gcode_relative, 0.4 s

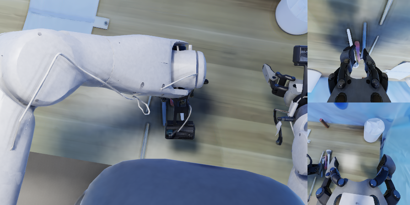R 455 -239 205, 80 14 -58, 16 -99 -2, 121. L 363 11 56, -6 -1 -100, -17 98 0, 20. Camera 188 26 1030, 16 3 -99, 18 -98 0

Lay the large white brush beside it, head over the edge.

T2 G91 G1 X49.2 Y-13.9 Z-9.3 A0.7 B-2.4 C3.1 S19.9
